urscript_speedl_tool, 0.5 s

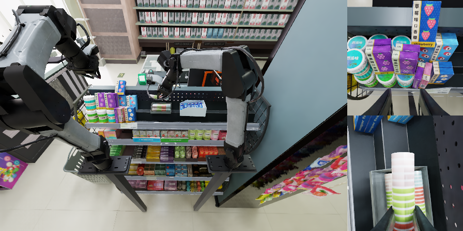R -73 412 558, -48 87 11, 9 -7 99, 17. L -343 271 516, -2 88 47, 100 1 2, 26. Camera 559, 1 71 71, 100 -1 0

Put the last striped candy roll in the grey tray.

speedl(in_tool([-0.049, -0.013, 0.031, 0.02, -0.02, -0.01]), a=5) # right
rq_move(255) # right
speedl(in_tool([0.000, 0.000, 0.000, 0.00, 0.00, 0.00]), a=5) # left
rq_move(189) # left
